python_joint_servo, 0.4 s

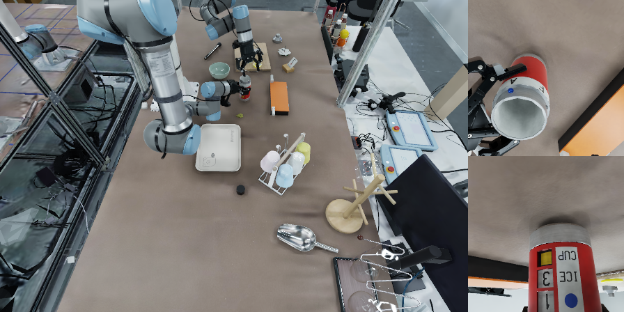R joints 13 -59 77 -8 64 -156, 415 14 87, 62 66 -42, -73 68 0, 68. L joints -29 -131 -101 -103 -101 164, 445 6 183, 24 -31 -92, 85 52 5, 87. Camera 413 -1138 1000, -3 58 -81, 100 6 0
right.servo_j([0.227, -1.025, 1.340, -0.141, 1.121, -2.730])
right.gripper.move(0.068)
left.servo_j([-0.514, -2.287, -1.768, -1.793, -1.769, 2.870])
left.gripper.move(0.087)

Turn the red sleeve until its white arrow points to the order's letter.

right.gripper.move(0.028)
left.servo_j([-0.539, -2.473, -1.731, -1.332, -1.897, 3.280])
